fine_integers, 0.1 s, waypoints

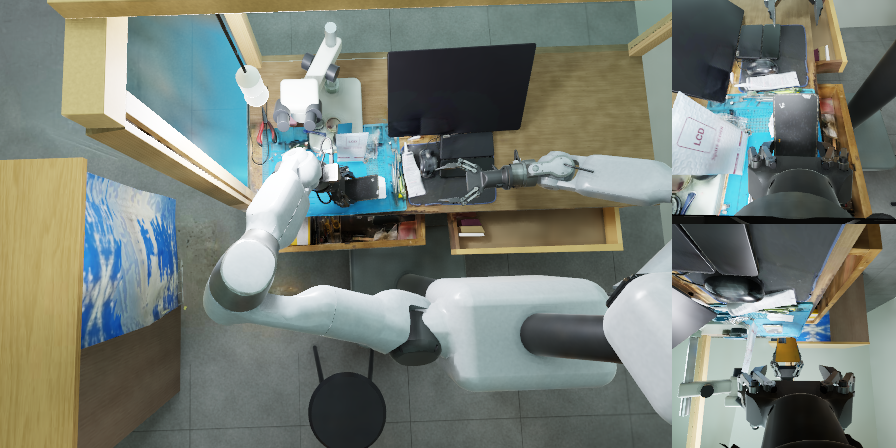R 348 52 145, -3 97 -25, -100 -3 -1, 89. L 352 294 94, 1 -52 -85, -100 0 -1, 73. Camera 144 357 1164, 10 0 -100, -3 -100 0
34834,5171,14467,-14179,13669,10906,8892,35157,29378,9362,19111,-19218,5441,7319

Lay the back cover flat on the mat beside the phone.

31896,-3014,17643,-13409,13293,11158,8896,35190,29358,9427,19163,-19289,5366,6699
